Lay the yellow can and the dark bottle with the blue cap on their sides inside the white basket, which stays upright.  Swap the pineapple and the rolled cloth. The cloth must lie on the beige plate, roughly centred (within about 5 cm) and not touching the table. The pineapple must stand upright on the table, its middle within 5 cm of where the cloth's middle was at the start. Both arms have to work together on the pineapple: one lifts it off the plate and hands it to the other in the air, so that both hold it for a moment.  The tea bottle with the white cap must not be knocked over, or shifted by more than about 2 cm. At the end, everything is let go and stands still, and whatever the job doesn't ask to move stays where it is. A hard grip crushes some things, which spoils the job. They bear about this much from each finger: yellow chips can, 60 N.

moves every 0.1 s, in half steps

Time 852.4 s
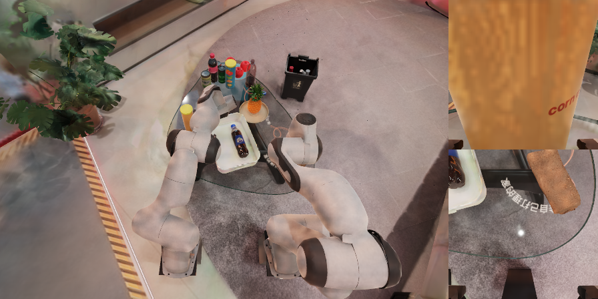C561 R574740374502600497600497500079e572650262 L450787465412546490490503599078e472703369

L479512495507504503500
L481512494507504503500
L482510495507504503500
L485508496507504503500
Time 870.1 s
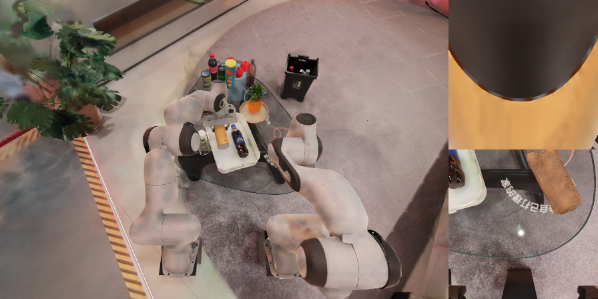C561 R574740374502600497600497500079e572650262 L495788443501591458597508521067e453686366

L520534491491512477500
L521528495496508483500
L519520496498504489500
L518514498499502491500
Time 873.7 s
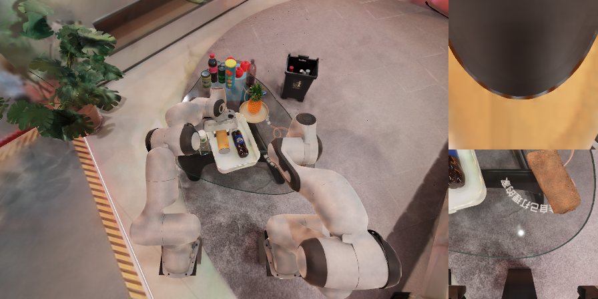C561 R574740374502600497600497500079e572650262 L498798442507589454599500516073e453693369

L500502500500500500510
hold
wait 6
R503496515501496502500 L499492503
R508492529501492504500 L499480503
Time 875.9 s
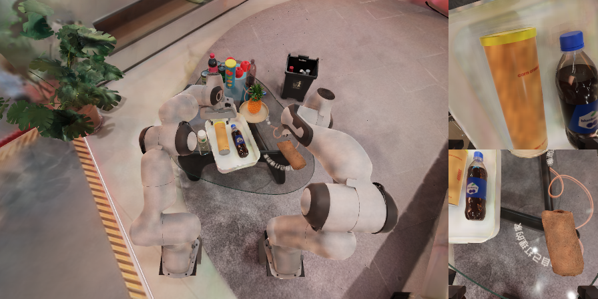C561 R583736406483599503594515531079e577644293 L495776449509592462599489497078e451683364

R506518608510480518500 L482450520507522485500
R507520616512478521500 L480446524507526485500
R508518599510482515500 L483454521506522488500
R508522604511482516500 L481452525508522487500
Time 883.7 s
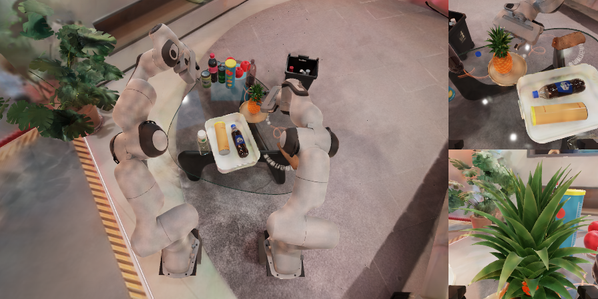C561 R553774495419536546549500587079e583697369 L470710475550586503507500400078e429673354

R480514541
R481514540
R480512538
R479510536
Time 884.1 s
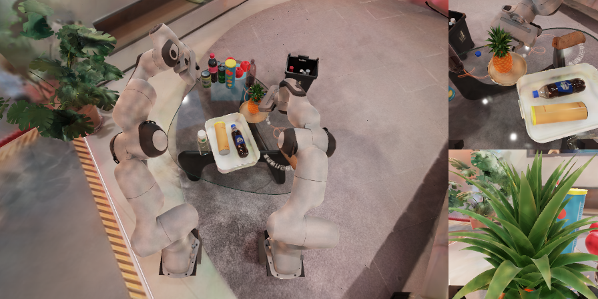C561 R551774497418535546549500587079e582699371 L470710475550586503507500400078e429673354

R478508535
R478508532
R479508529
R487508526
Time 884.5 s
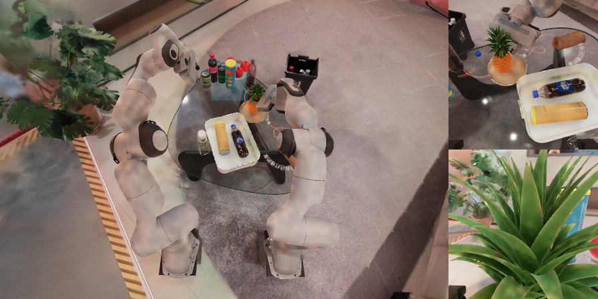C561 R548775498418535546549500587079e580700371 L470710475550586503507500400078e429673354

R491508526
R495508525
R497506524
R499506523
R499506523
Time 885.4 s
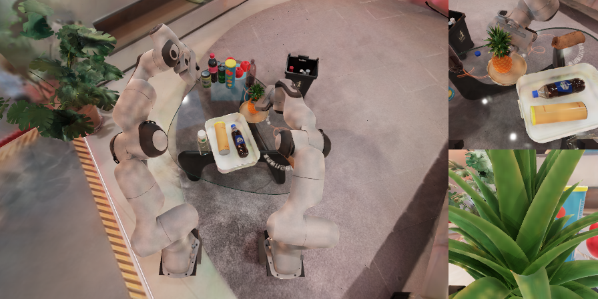C561 R547777501419534547551501586079e580705372 L470711475550587503506499400078e429673354

R502490503
R502492499
R501498494
R500500493
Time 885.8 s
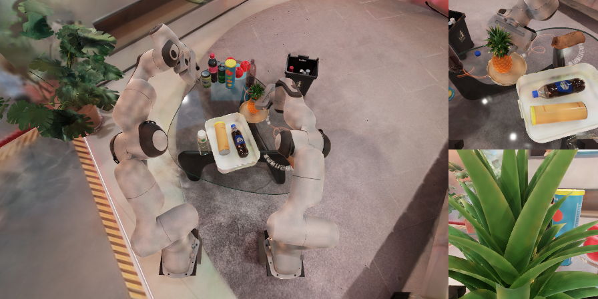C561 R547775502419534548551500586079e580705373 L470711475550587503506499400078e429673354

R500500493
R500500493
R500500493
R500500493
R501500494
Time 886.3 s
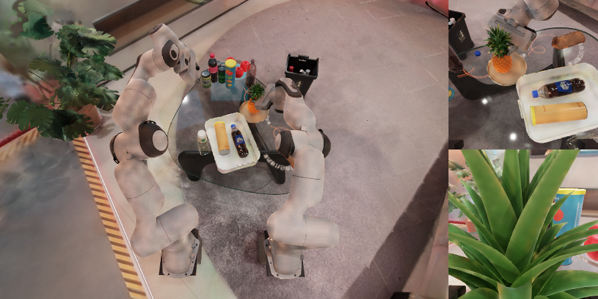C561 R547776502419534548551500586079e580705373 L470711475550587503506499400078e429673354

R501500494
R501500494
R501498494
R501498494
R502496496
R501496497
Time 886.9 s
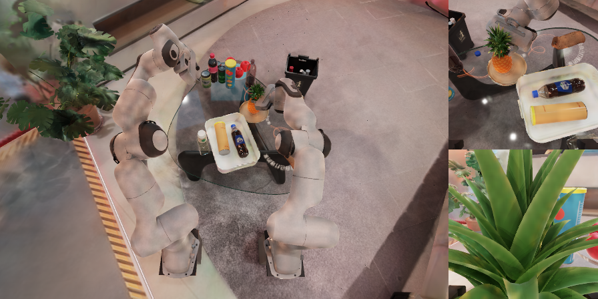C561 R547776501419534547551501586079e580705372 L470711475550587503506499400078e429673354

hold
hold
hold
hold
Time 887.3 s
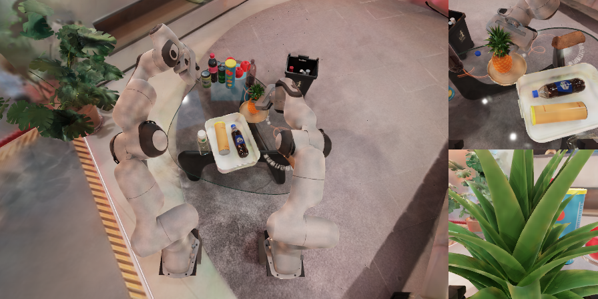C561 R547775501419534547550501586079e580704372 L470711475550587503507499400078e429673354

hold
R501502502500500500494
R501502502500500500494
R501502502500500500489
R501502502500500500489
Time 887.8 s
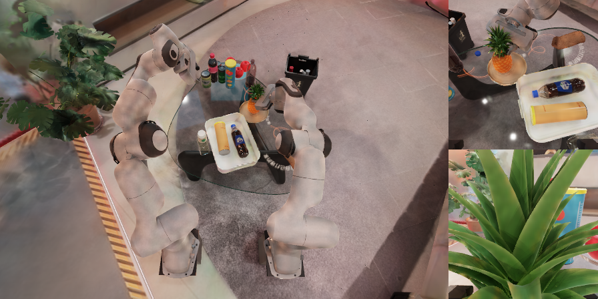C561 R547775501419534547551501586059e580704372 L470711475550587503507499400078e429673354

R501502502500500500494
R501500502500500500489
R499500503500500500489
R499500503500500500489
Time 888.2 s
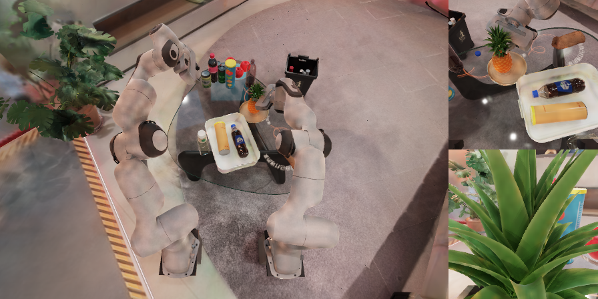C561 R547775501419534547551501586044e580704372 L470711475550587503506499400078e429673354

R499500503500500500489
R499500503500500500494
R499500503500500500489
R499500503500500500494
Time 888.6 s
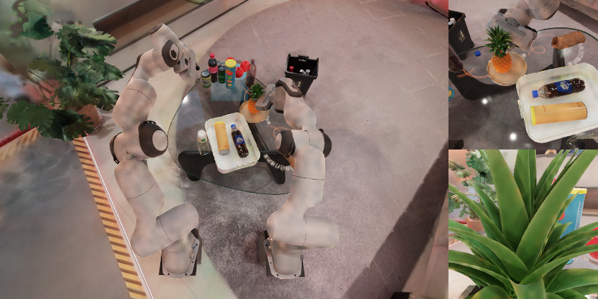C561 R547775501419535547550501586043e580704372 L470711475550586503506499400078e429673354

R499500503500500500494
R499500503500500500494
R499500503500500500504
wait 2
R499490503
R499480503
R491454501502500499500
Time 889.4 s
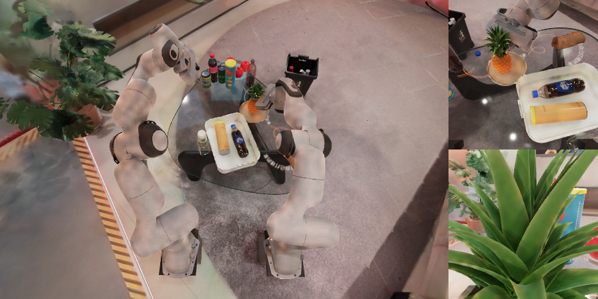C561 R547775501419535547550501586043e580703372 L470711475550586503507499400078e429673354

R482428498503498498500
R460414491505494497500
R440412483507492495500
R431426474507490495500
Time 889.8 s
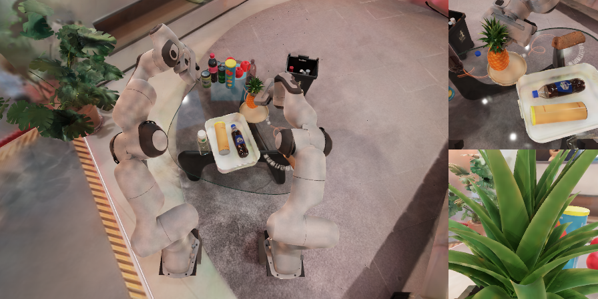C561 R542764502418533546548497588043e579700371 L470711475550586503507499400078e429673354

R422446464504488495500
R416462459503488493500
R413470455504486492500
R431478460504490492500
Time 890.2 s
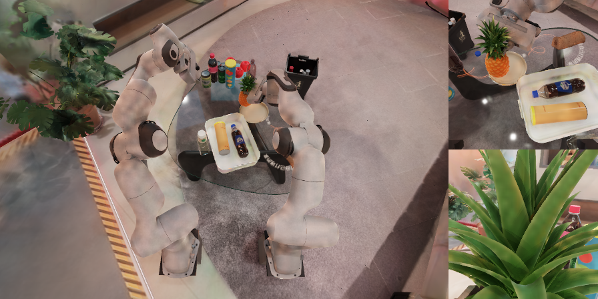C561 R530758499415533541542495591043e575695369 L470711475550586503507499400078e429673354

R430478458503488493500
R428478455503488493500
R420476451504486495500
R433478456502488496500
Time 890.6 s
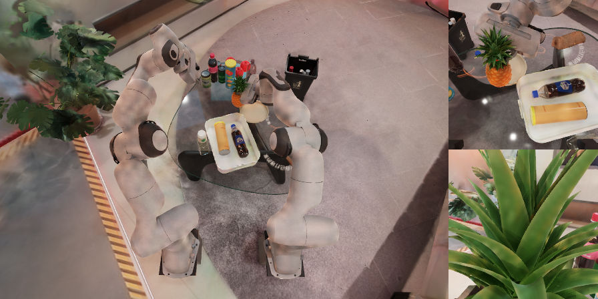C561 R520756496413534536537494593043e572693368 L470711475550586503507499400078e429673354

R431478453502486496500
R429480449499486496500
R422478447498484497500
R433482452498486497500
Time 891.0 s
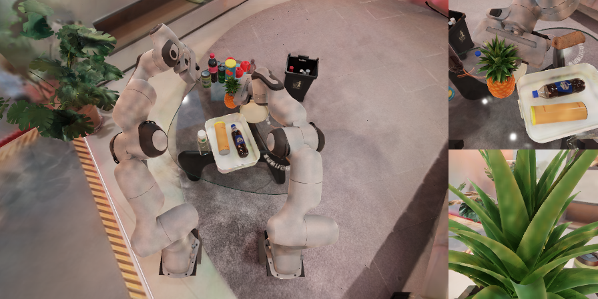C561 R508753491411534529529494595043e568690367 L470711475550586503507499400078e429673354

R430480448496484498500 L503502501
R428480445494484499500 L503504501
R422478440493482500500 L504508499
R437480447493484500500 L504508499
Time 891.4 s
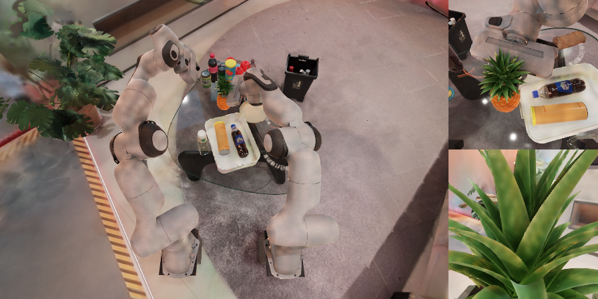C561 R497751485409535522522495597043e565689366 L470711475550586503507499400078e429673354

R433480444491484501500 L516528501
R431480443491484501500 L527546501
R442482448491486501500 L530550501
R454486454493488500500 L537564501
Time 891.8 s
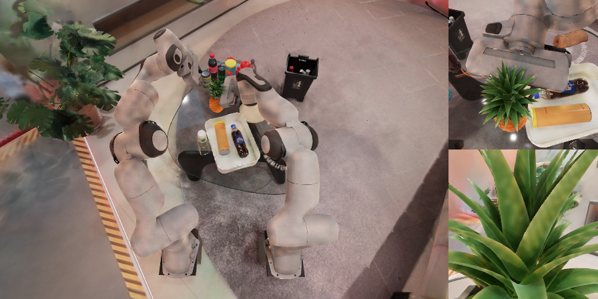C561 R488749481407534515516498599043e562688366 L473716475550586503507500400078e429673354

R468488461496490501500 L544572504
R480490468496492501500 L545572505
R489490474497494499500 L545570508
R494492477 L538564510
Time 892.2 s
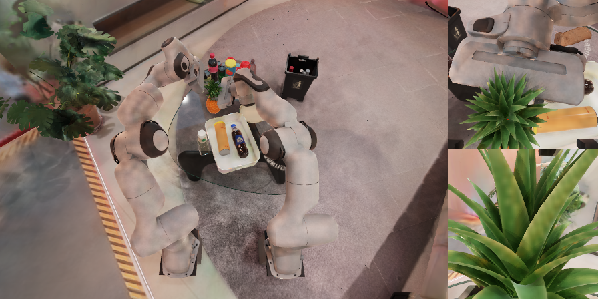C561 R483748478407534512512499599043e561688365 L479726474550587503507500400078e430673354

R498492480 L532558515
R498492480 L526550516
R498492480 L521544517
R499492481 L520538518
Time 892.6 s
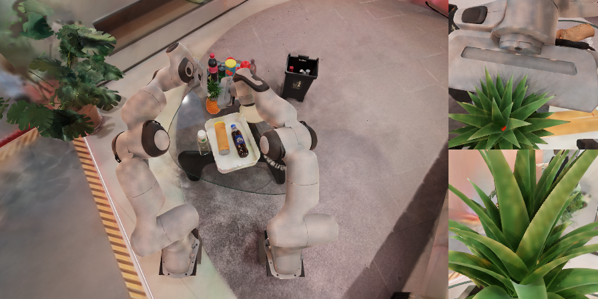C561 R483748477407534511511500599043e561688365 L483732473550587503506500400078e430674355

R500494486 L517534518
R502496492 L517530518
L517530518
L517530518
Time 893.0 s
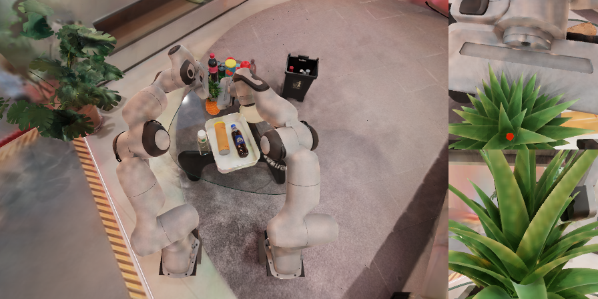C561 R483747475407535510511500599043e561685364 L484734473550587503506500400078e431675356

R502504503 L515528519
R501504504 L512524518
R498502504 L510520518
R498500504 L507516517
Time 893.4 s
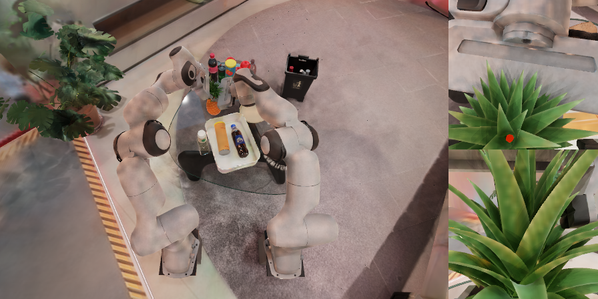C561 R483747475407535510511500599043e561685364 L485736474550587503506500400078e431675356

R495500503 L507516517
R498500504 L507514517
R498500504 L509514516
R498500504 L507508514
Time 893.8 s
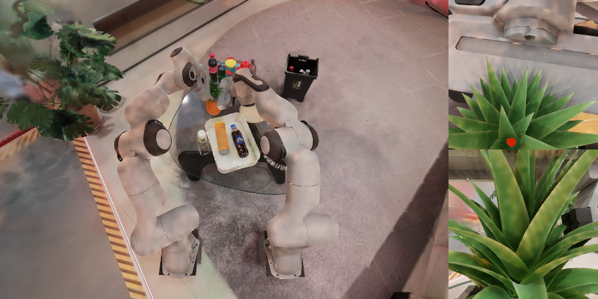C561 R483747475407535510511500599043e561685364 L485738474549587503506499400078e431676357

R498500504 L505502514
R498500504 L500496510
R498500504 L496494505
R499500506 L497494499
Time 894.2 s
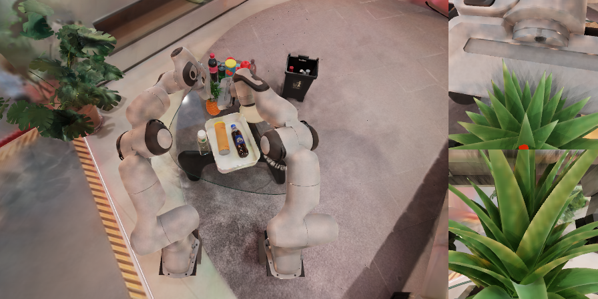C561 R483747475407535510511500599043e561685364 L486738476550586504507500400078e432678359

R499500506 L497496495
R499500506 L500498493
R498500504 L500498493
R498500504 L501498494
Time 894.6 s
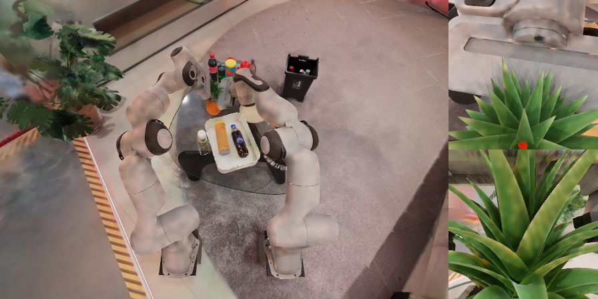C561 R483747475407535510511501599043e561685364 L486738476550586503507500400078e431678359

L499498496
L499498496
L501498497
hold
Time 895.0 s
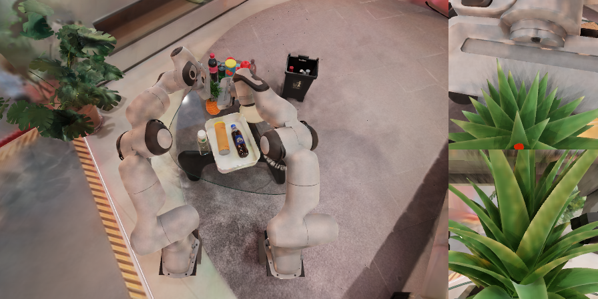C561 R483747476407535510511500599043e561686364 L486738476550586503507499400078e432678359

hold
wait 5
L498498497501500502494
L498498497501500502494
L498500497501500502489
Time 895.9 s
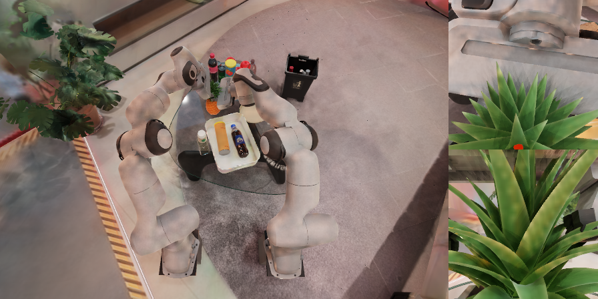C561 R483747476407535510511500599043e561686364 L486737476550586503507500400067e432678359

L498502497501500502489
L499504496500500500489
L499504496500500500489
L499504496500500500489
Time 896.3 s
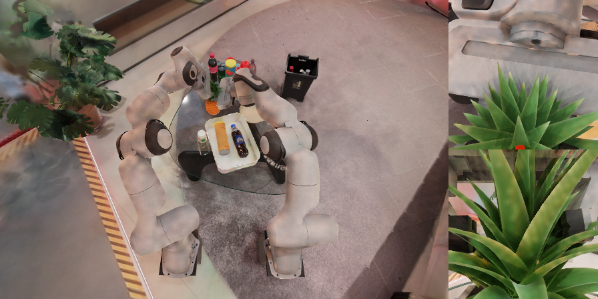C561 R483747475407535510510500599043e561686364 L486737476550587503507500400047e432678359

L499502496500500500489
L499502496500500500489
L499502496500500500494
L499502496500500500494
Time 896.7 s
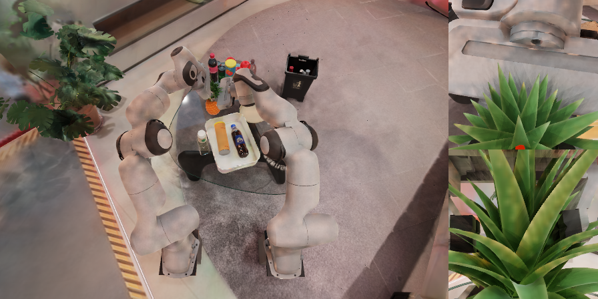C561 R483747475407535510510500599043e561686364 L486737476550587504507500400045e432677358

L499502496500500500494
L501502497500500500504
hold
hold
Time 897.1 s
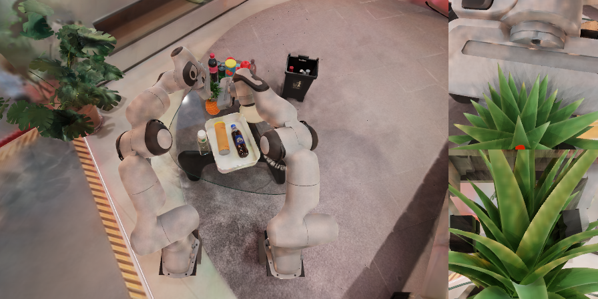C561 R483747475407535510510500599043e561686364 L486737476550587504507501400045e432677358

hold
R503500501498502501536
R502500503500502500536
R503500501500502500527
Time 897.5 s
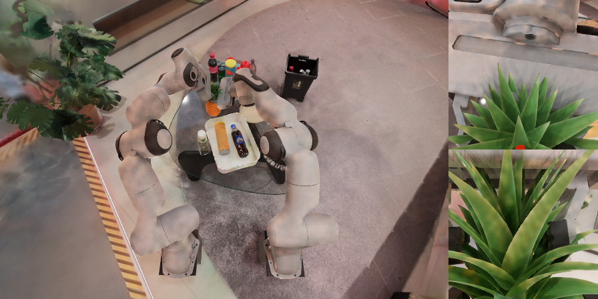C561 R483747476407535511511500599076e561686364 L486739475549587503506499400045e432677358

R501500497500500500506 L497490507
R499500496 L495486511
R499500496 L495486511
R499500496 L498490511
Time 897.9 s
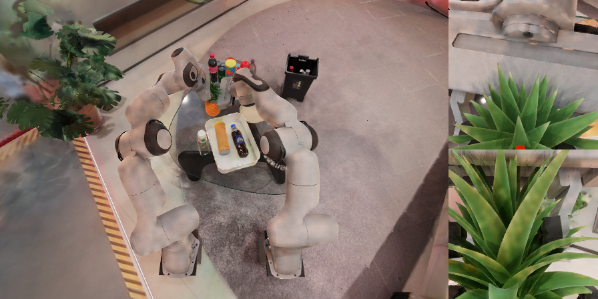C561 R483747476407535511512500599078e561686364 L485738475549587503507500400045e431676358

R499500496 L501494509
R499500496 L503498508
R499500496 L505500507
R499500496 L506502505
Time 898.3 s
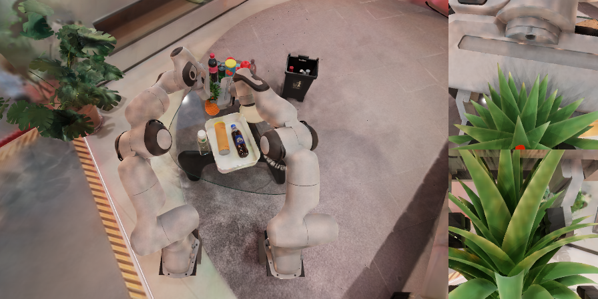C561 R483747476407535511512500599078e561686364 L485737475549587504507501400045e431676357

R499500496 L506502505
R499500496 L506504505
R499500496 L506504505
R499500496 L505504504
L505504504
L502504503
L501502502
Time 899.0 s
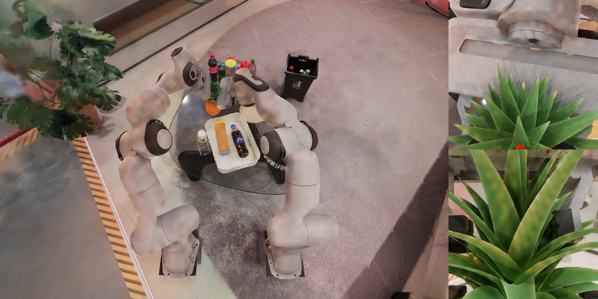C561 R483747476407535511511500599078e561686364 L486738476550587504507500400045e432677358

hold
hold
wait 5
R509498499
R518494498
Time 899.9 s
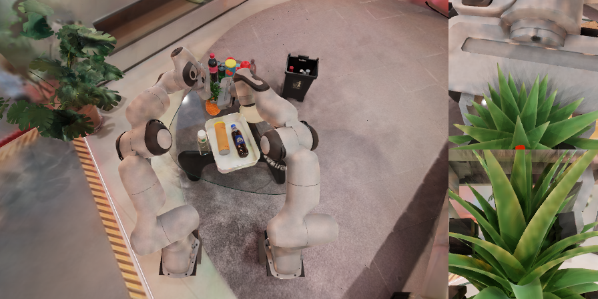C561 R483747475407534511511500599078e562685364 L486738476550587504507500400045e432677358

R541486496
R560480492
R581480488498504497500
R594484481498506494500
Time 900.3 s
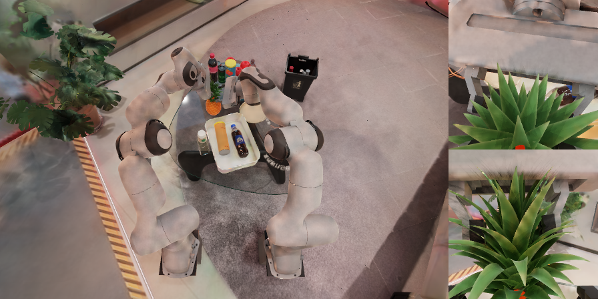C561 R492745475407534511513501599078e565682362 L486738476550587504507500400045e432677358

R578490480498506494500
R578504473498510489500
R578516468495514486500
R579524467494516485500
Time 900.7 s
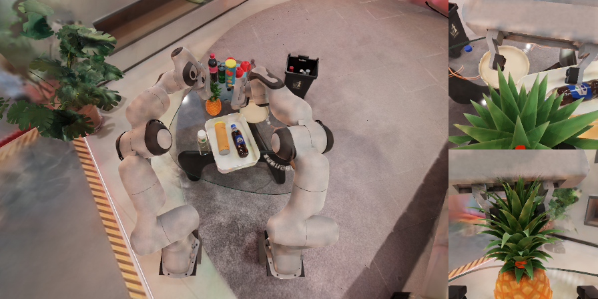C561 R504745472408538514517504598078e570676358 L486738476550587504507500400045e432677358

R584532467494520485500
R587534464493524483500
R589538463493526483500
R566528472495520486500
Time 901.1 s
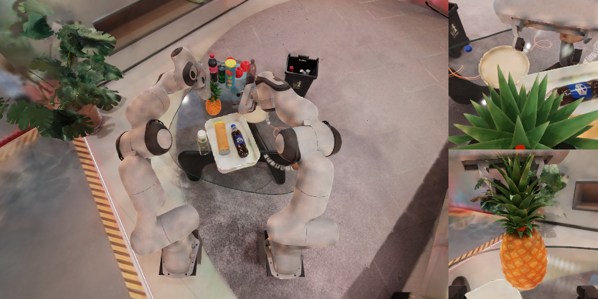C561 R515749468412544520526507596078e572670354 L486738476550587504507500400045e432677358

R564526470497520485500
R567528471497520485500
R578534468496522483500
R563526476498518487500
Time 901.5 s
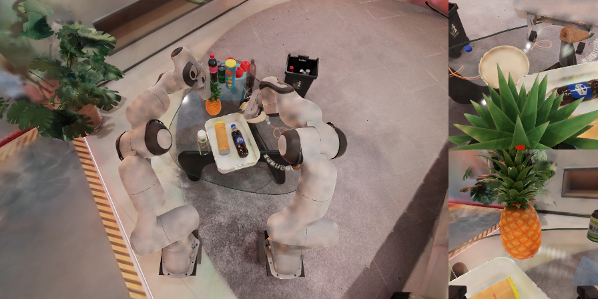C561 R525755462418551527536509593078e573666349 L486738476550587504507500400045e432677358

R567526474495520486500
R570526474495522486500
R578532468494524485500
R562524477496518488500
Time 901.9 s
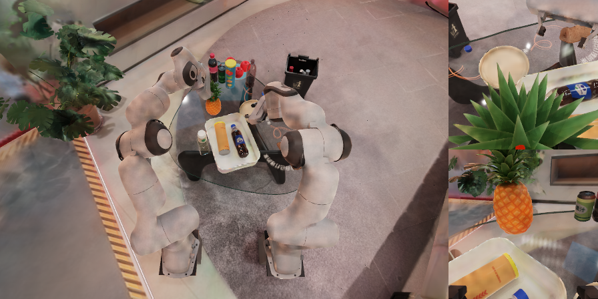C561 R535760457424557532544510589078e574663346 L486737476550587504507500400045e432677358

R565524475495518486500
R570524474497520485500
R579528470496524483500
R562520477496520488500
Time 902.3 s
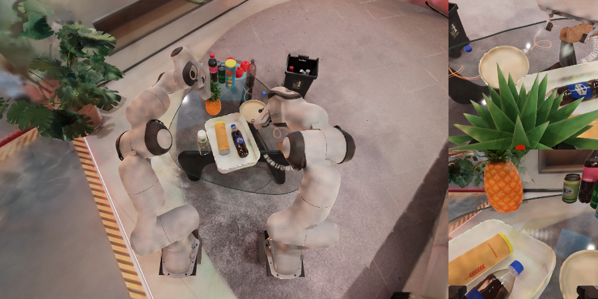C561 R545765453431562536553510584078e575660343 L486737476550587504507500400045e432677358

R564520473495520486500
R568522472495520486500
R579526467494524485500
R563520476496518488500
